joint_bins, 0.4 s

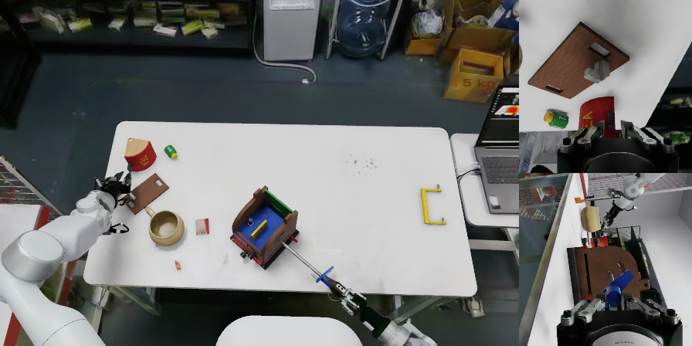R joints -59 24 -34 90 -49 8 55, 350 -175 103, 66 75 -1, 8 -5 100, 20. L joints 153 44 -58 -61 52 17 -3, 696 469 70, 80 -1 -60, 3 100 2, 24. Camera 48 -13 1338, 46 3 -89, 3 -100 -2

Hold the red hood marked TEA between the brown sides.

128 128 128 128 128 128 128 0 139 136 123 145 123 125 123 69
